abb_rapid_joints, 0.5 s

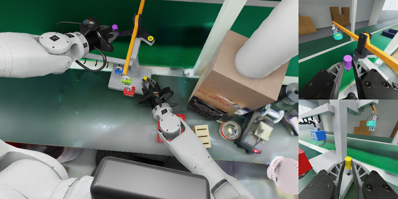R joints -86 -75 39 -78 15 -6 -11, 433 89 79, 79 56 -26, 58 -82 0, 18. L joints 146 35 -104 -107 -104 -19 4, 528 222 274, 76 -41 -50, -47 -88 0, 21. Camera 107 6 907, 27 5 -96, 20 -98 0
T_ROB_R: MoveAbsJ [-86.0,-74.6,38.9,-78.3,14.8,-6.0,-10.8], vmax, fine, tool0;
T_ROB_R: g_MoveTo 17.7;
T_ROB_L: MoveAbsJ [145.8,35.1,-104.4,-106.9,-103.6,-19.1,4.1], vmax, fine, tool0;
T_ROB_L: g_MoveTo 21.4;

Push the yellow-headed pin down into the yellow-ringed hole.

T_ROB_R: MoveAbsJ [-91.0,-68.3,41.5,-104.2,16.3,11.6,-17.5], vmax, fine, tool0;
T_ROB_R: g_MoveTo 0.0;
T_ROB_L: g_MoveTo 0.0;
